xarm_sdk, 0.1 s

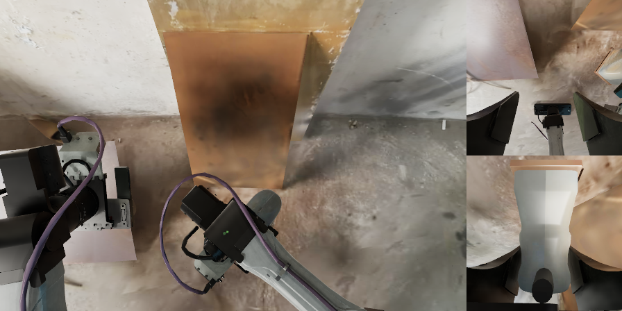R 267 -1 175, 12 -7 -99, 62 78 2, 62. L 269 270 314, 49 -1 -87, 0 -100 2, 87. Camera 152 4 921, 34 5 -94, 2 -100 -5
right.set_servo_cartesian([266.5, -0.5, 174.8, 179.1, 8.1, 141.6])
right.set_gripper_position(608)
left.set_servo_cartesian([269.1, 269.5, 313.6, 179.0, -29.0, 0.7])
left.set_gripper_position(850)

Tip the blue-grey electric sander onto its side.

right.set_servo_cartesian([256.5, -6.1, 207.0, 175.9, -2.1, 130.4])
right.set_gripper_position(203)
left.set_servo_cartesian([269.1, 269.5, 313.7, 179.0, -29.0, 0.7])
